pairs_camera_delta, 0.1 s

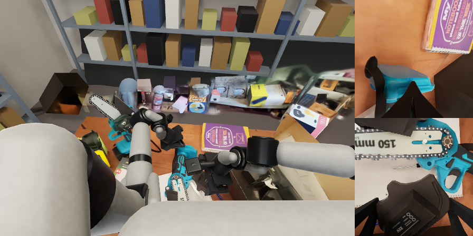R 88 208 576, -38 68 63, -18 -72 67, 80. L 25 113 748, 61 44 66, 78 -48 -39, 0. Base. Camera 702, 0 -70 -72

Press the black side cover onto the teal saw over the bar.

R: position x=+0 y=-6 z=-2 rotation rx=+0.5 ry=-5.5 rz=-5.5 grip=-41 | L: position x=-2 y=+7 z=+1 rotation rx=-1.1 ry=-1.0 rz=+0.5 | base forward=+0 left=+0 turn_left=+0.0
